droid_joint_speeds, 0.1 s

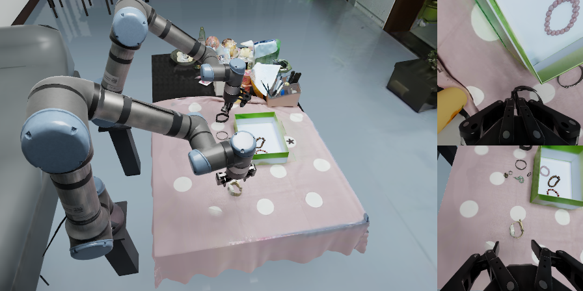R joints -80 -99 -116 -52 106 -87, 502 -276 118, 1 28 -96, 99 11 4, 76. L joints -88 -117 -102 -57 98 38, 569 220 27, -12 13 -98, -60 -80 -3, 4. Camera 337 -904 996, 12 68 -72, 99 -17 0

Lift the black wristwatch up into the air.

[0.00, 0.00, 0.00, 0.00, 0.00, 0.00, 0.13, -0.13, 0.20, 0.13, -0.40, -0.07, -0.58, 1.00]
